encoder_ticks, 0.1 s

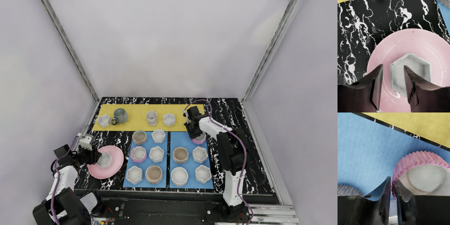R joints 20 113 79 -34 -1 -2, 394 -161 46, 35 14 -92, 37 -93 0, 7. L joints 37 60 25 -13 42 35, 255 377 86, 81 -23 -54, -26 -96 1, 31. Camera -121 -54 885, 65 4 -76, 4 -100 -2
2276,3333,2950,1660,2039,2027,7,2470,2728,2330,1906,2526,2451,31

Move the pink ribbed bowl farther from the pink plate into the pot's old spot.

2277,3338,2941,1674,2041,2031,0,2476,2755,2318,1946,2525,2450,31
